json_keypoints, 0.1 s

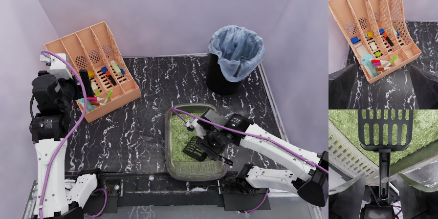R 110 -174 134, 15 19 -97, 80 -59 1, 55. L 294 328 367, 97 6 -25, 5 -100 -4, 88. Camera -182 6 952, 51 1 -86, -1 -100 -2
{"right": {"points": [92.4, -197.2, 250.3, 80.1, -151.8, 133.7, 140.6, -196.6, 134.1]}, "left": {"points": [178.2, 320.8, 397.0, 297.0, 274.3, 364.6, 291.1, 382.1, 368.6]}}

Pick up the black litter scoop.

{"right": {"points": [92.5, -198.6, 250.5, 81.2, -154.5, 133.3, 141.3, -199.4, 134.6]}}
